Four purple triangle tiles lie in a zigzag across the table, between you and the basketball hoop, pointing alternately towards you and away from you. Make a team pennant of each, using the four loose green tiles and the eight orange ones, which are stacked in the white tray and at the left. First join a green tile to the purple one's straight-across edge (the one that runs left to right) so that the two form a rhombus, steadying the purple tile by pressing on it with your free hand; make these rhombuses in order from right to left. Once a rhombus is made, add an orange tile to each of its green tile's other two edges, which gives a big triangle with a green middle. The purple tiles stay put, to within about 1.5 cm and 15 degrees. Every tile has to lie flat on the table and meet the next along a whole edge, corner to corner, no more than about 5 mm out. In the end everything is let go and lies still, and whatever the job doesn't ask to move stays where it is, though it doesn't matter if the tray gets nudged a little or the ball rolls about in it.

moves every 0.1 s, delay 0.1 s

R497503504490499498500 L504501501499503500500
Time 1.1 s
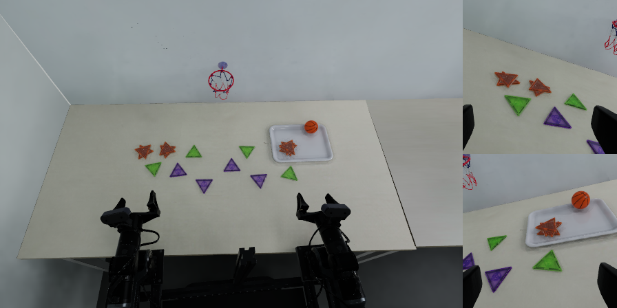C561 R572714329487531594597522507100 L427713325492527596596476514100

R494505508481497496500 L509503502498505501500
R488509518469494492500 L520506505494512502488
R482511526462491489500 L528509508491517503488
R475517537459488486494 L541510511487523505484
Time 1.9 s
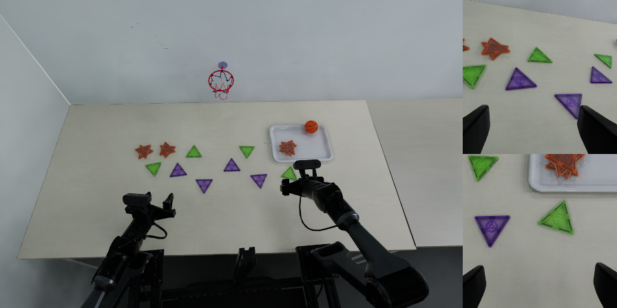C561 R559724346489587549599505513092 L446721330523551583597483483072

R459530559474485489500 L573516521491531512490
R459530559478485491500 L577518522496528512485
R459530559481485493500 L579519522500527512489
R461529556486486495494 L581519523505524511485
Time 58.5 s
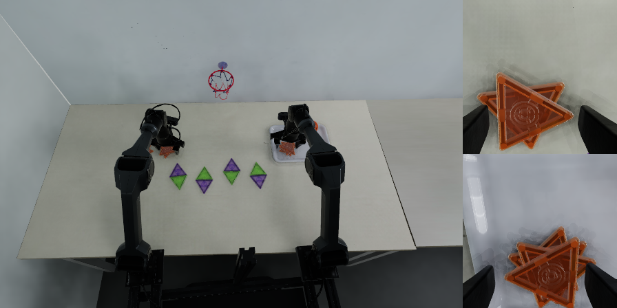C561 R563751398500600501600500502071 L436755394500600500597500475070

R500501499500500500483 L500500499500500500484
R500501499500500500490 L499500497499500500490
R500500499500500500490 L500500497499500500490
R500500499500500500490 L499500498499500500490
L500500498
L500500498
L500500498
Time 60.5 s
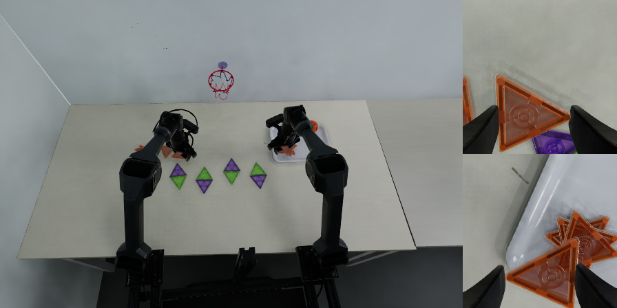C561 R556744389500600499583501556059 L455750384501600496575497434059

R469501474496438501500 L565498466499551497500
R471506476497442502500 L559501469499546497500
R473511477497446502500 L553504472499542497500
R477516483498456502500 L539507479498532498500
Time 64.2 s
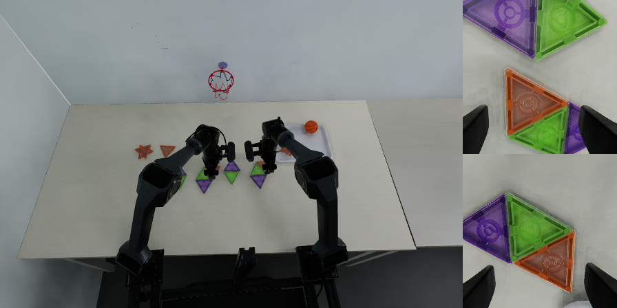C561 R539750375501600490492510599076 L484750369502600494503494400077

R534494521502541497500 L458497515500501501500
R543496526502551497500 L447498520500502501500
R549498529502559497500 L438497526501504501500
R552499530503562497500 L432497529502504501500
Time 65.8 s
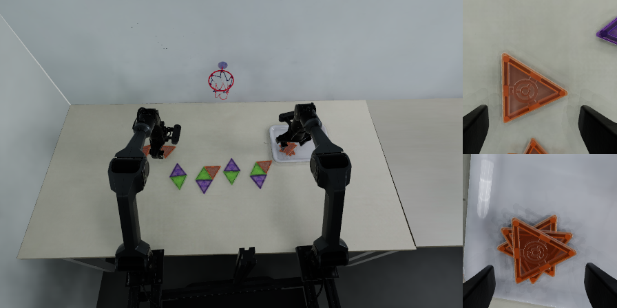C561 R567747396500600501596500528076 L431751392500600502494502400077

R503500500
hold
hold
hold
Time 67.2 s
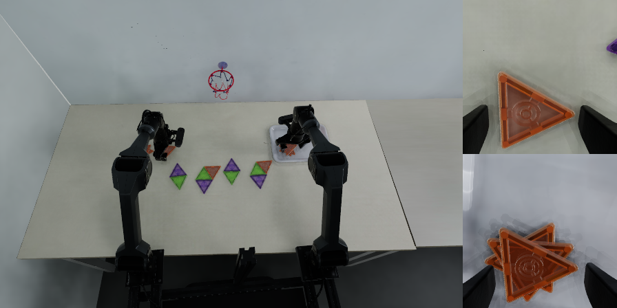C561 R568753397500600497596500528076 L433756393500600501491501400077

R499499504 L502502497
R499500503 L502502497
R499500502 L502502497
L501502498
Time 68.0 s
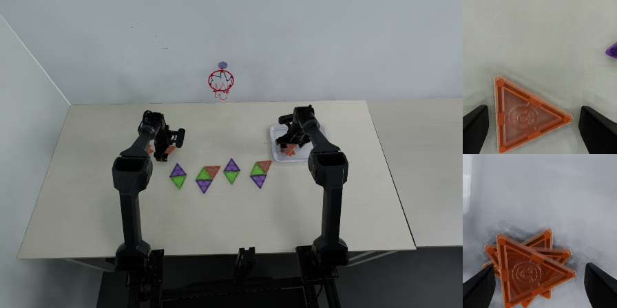C561 R569754398500600500596500528076 L434757392500600501492501400077

hold
hold
hold
hold
L500500500499500500472
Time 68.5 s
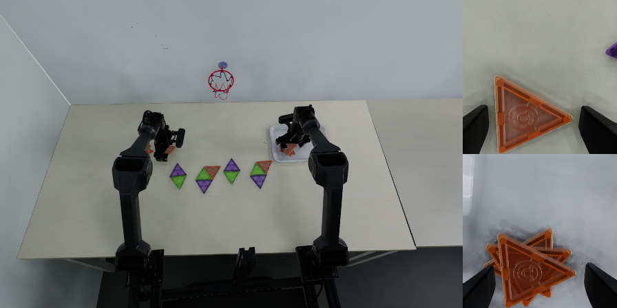C561 R568753398500600500596500527076 L434757392500600501492501400077

L500500500499500500472
L500500500499500500484
L500500501500500500490
L500500501500500500490
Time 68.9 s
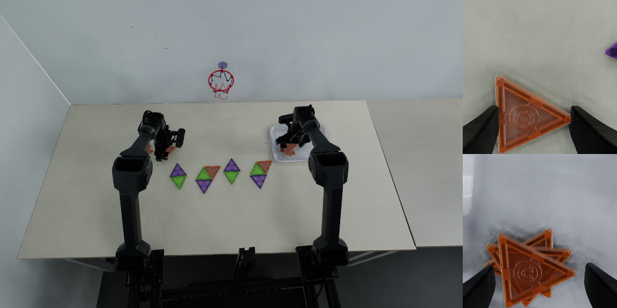C561 R568753398500600500596500527076 L434757392500600500492500400059

L500500501500500500490
hold
hold
hold
hold
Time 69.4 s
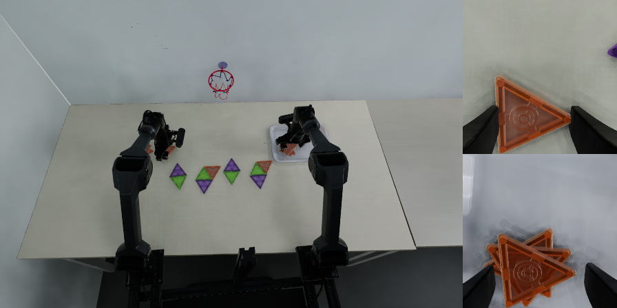C561 R568753398500600500596500527077 L434757393500600501492501400059

hold
L500496499500500500504
L500493499500500500490
L502486497501500500494
L504478495501499500494
L516475485499498500494
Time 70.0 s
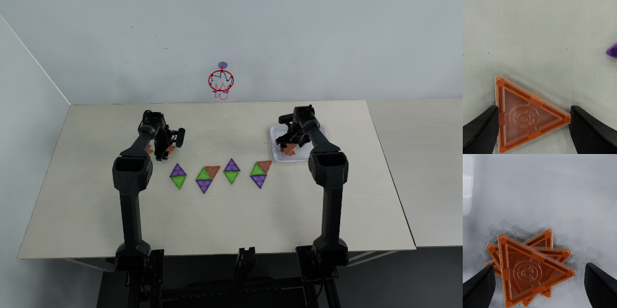C561 R568753398500600500596500527077 L434756392500600501493501400059

L527477474497496499504
L541485462495495499500
L549492455494494499500
L553498452493494500500
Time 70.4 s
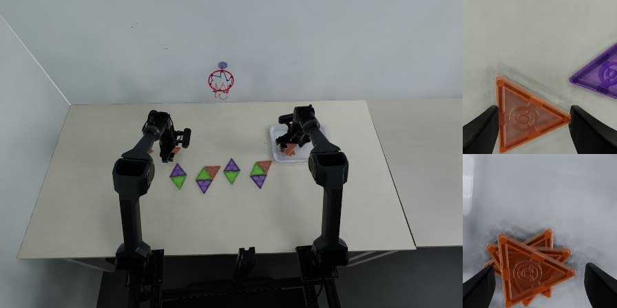C561 R568753398500600500596500527077 L443750385500600498496498400059

L554500454494494499500
L547504461496495499500
L540506468498496499500
L525508482500497499500
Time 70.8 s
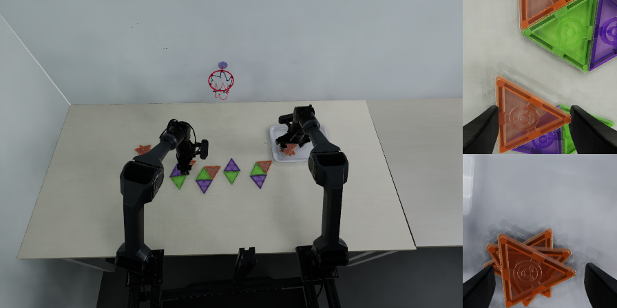C561 R568753398500600500596500527077 L460752371500599489501489401059

L514508491
L508506498
L506506500
L505504500
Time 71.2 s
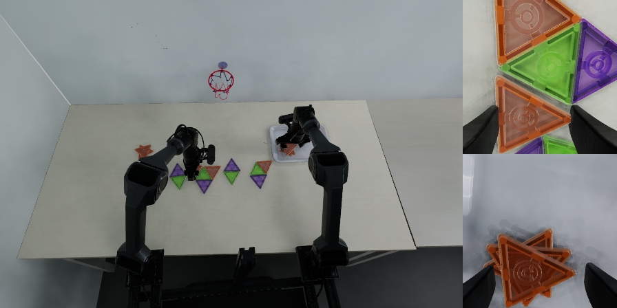C561 R568753398500600500596500527077 L465755368500599490503490401059

L505503499
L504501499
L503500499
L503500500
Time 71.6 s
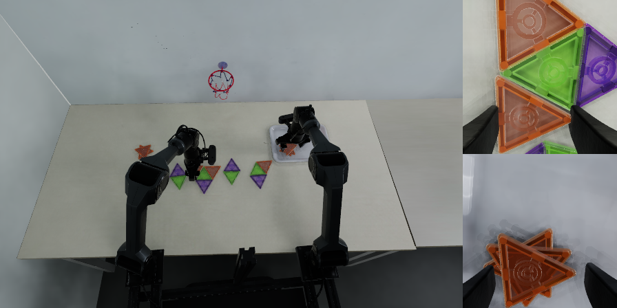C561 R568753398500600500596500527077 L466756368500599490503490401059

L503500500
L502500499
hold
hold
hold
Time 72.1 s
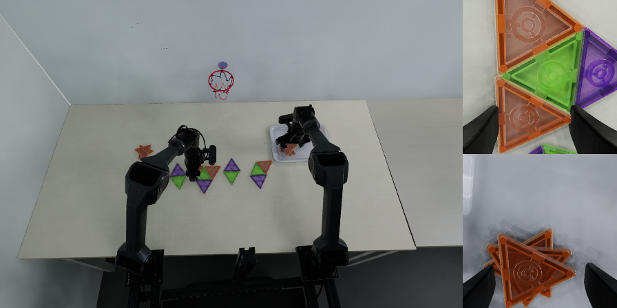C561 R568753398500600500596500527077 L467756368501599490503490401059

hold
hold
R500500500500500500470 L500499500500500500514
R500500500500500500470 L500499501500500500508
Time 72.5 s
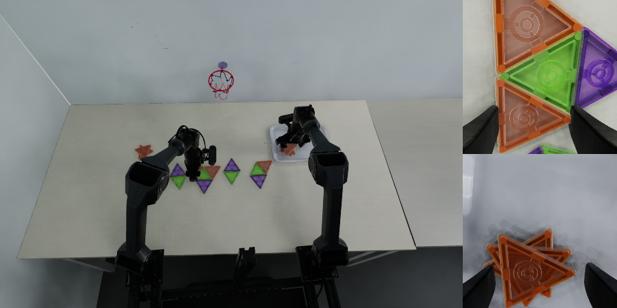C561 R568753398500600500596500527071 L467756367501599490503490401061

R500500500500500500483
R500500500500500500489
R500500500500500500489
R500500500500500500489
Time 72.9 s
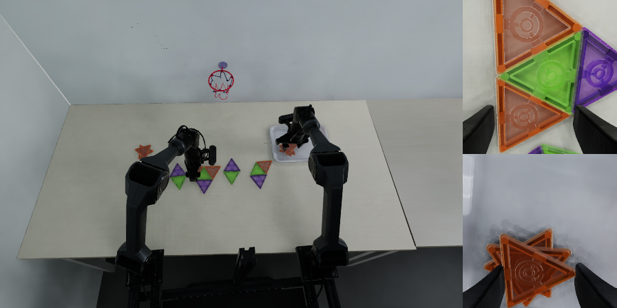C561 R568753398500600500596500527059 L467756367501599490503490401067

hold
L500497501501500500510
L500494501501500500510
R500496500500500500505 L500488500500500500505
R500492500 L500481500
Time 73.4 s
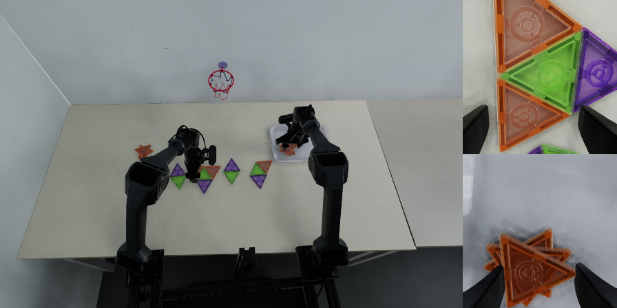C561 R568753398500600500596500527059 L467755368501600490503490401076

R498487498501498499500 L497480500500498500500
R496482497501497499500 L494482499499497501500
R484485489500489499500 L481489504499489502500
R472491481498482498500 L470493508498481502500
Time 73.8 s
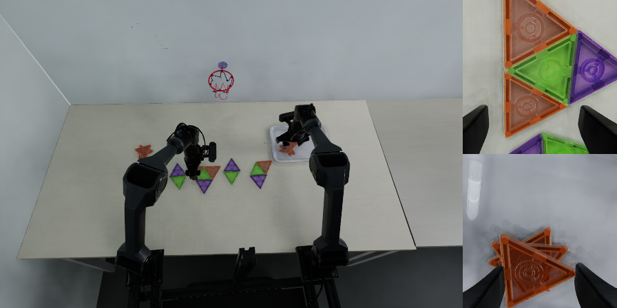C561 R568749398500600502596500528059 L467751368501600491505491401076

R457497471498471497500 L452496516499469503500
R447500466498464497500 L441496521499462504500
R439501464500457497500 L432496525500455504500
R435500463502454497500 L427498527500452504500
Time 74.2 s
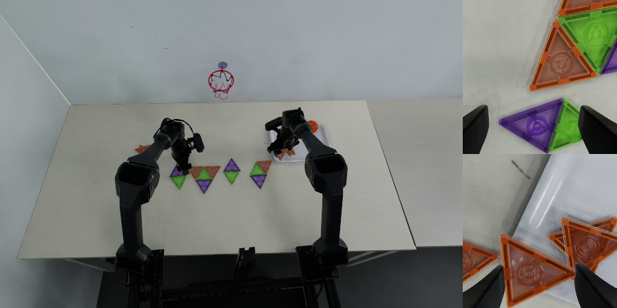C561 R554748388501600499583500556059 L452749374502600492538492408076

R433500462504451497500 L423501527501451504500
R433500462505450497500 L423502527501451503500
R436503465505452497500 L427501525502455503500
R441505467506455498500 L432501523502458503500
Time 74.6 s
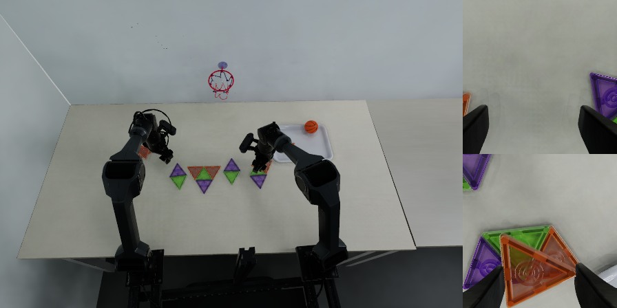C561 R533748373502600503543497590059 L428749384502600497581496442076

R451510473505462498500 L444501518502466502500
R460513478505469499500 L453502514502472502500
R475516488504480499500 L470502507500483501500
R486517495503488499500 L482502502499490501500
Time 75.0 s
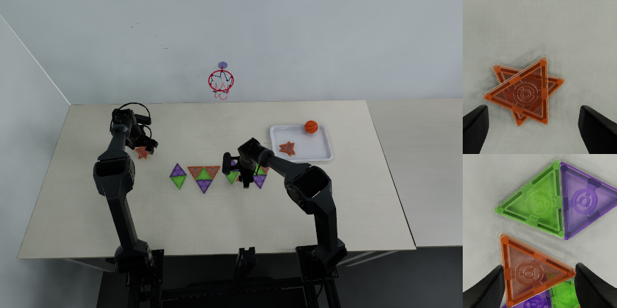C561 R517751363500600508504492600059 L410749390501600502597500477076

R493516500501494499500 L492501498498496501500
R496515500500496499500 L496501497
R496512500 L497501496
R496508500 L497502496
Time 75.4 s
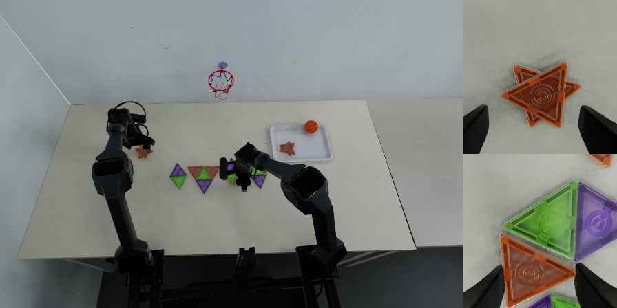C561 R515754362499600509498491600059 L407749391500600503599500483076

R497506500 L497502496
R498504500 L497502496
R498503501 L498502497
R498503501 L499501498
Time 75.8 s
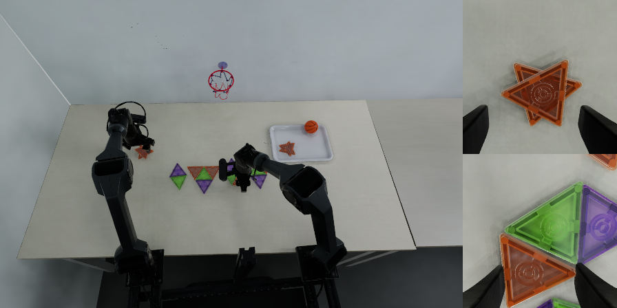C561 R514755362499600509497491600059 L407749391500600502598500483076

R498503501
R498501502
R499500502
hold
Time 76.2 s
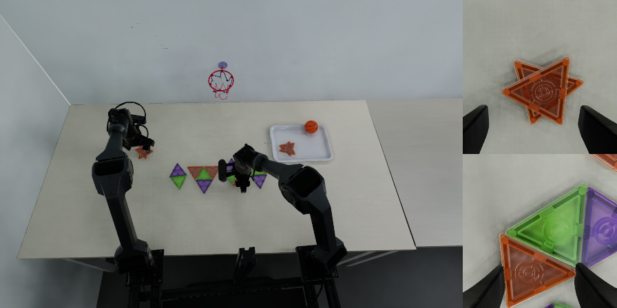C561 R514756362500600509496491600059 L407749390500600501598500483076

hold
hold
hold
R500500500500500500514 L500502502
R500500500500500500508 L501504503
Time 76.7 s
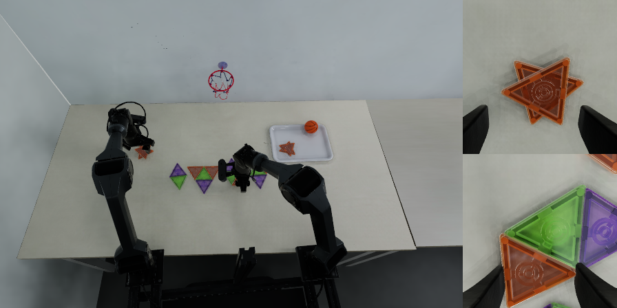C561 R514756362500600509496491599061 L407749390500600501598500483076

R500497500500501500514 L501509505
R500495500500500500508 L502514507
R501489500500500500505 L501515507
R501483499 L502515507
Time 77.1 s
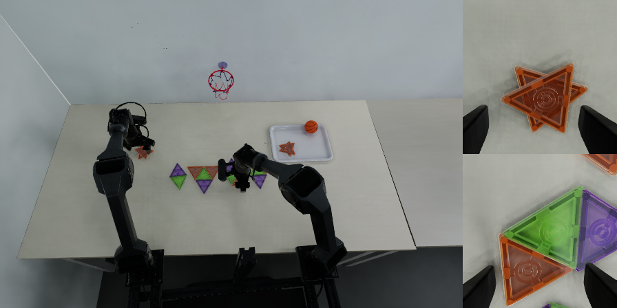C561 R513756363499600510496490599076 L407752391500600500599500483076

R503481499499501499500 L502509506
R505482499 L502505506
R515487504498507499500 L501501506
R525492509497511499500 L501500505
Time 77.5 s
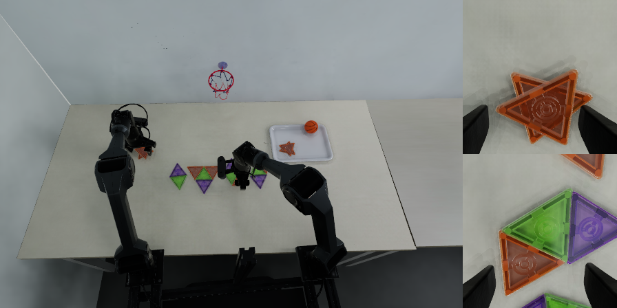C561 R513751363499599510496490599076 L407755391500600498599499483076

R541494518496519499500 L501500505
R552495525495524499500 L501501504
R562496530494529500500 L501501503
R567497531493532500500 L500501502
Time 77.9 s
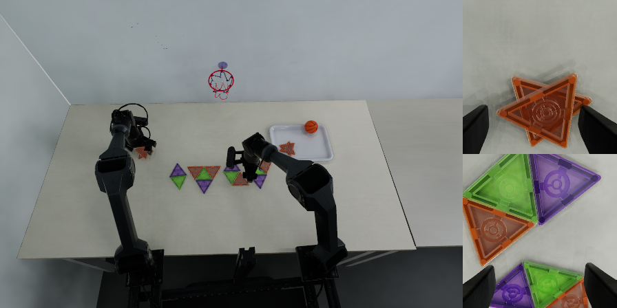C561 R525749371502600508513492599076 L407755392500600500599500483076

R571499532493534501500
R571499532494534502500
R569499531495533503500
R566499529496531503500
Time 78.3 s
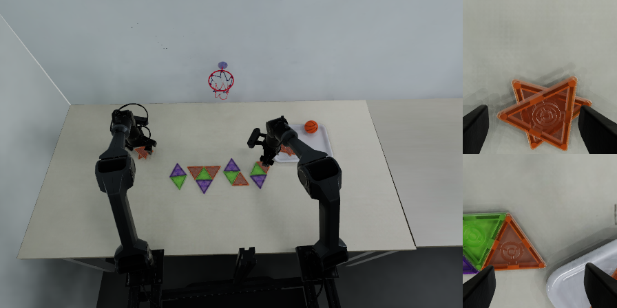C561 R547749385503600503546496589076 L407755393500600501599500483076

R558500525497527503500
R551500521498524503500
R537500514498518503500
R526500508498513502500
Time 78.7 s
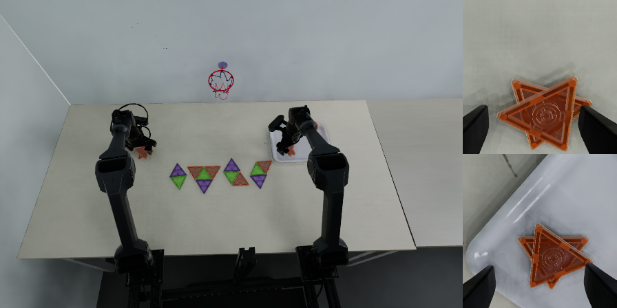C561 R565748396502600503569497572076 L407755393500600501599500483076

R513500502498508502500
R505500498498505502500
R501501496497503502500
R500501495497503501500
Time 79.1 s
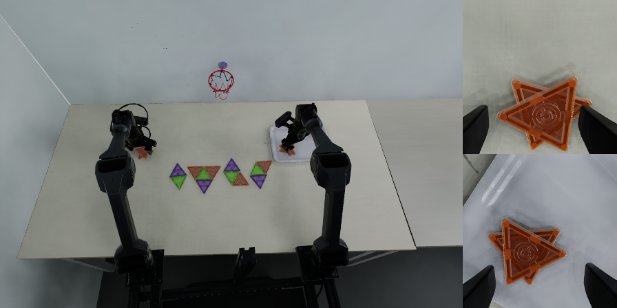C561 R569748399501600503574497567076 L407755393500600501599500483076

R501500495498503501500
R501500495498503501500
R501500496
R501500496
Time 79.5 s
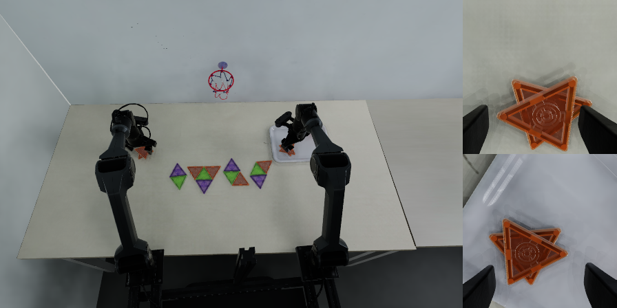C561 R569749398501600502575498566076 L407755393500600501599500483076

R501500497
hold
hold
hold
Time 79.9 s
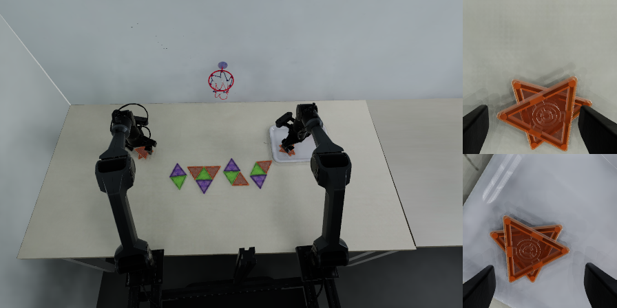C561 R570749398500600501576499565076 L407755393500600501599500483076

hold
hold
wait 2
R499501502 L500500500500500500471
R497503503 L500500500500500500471
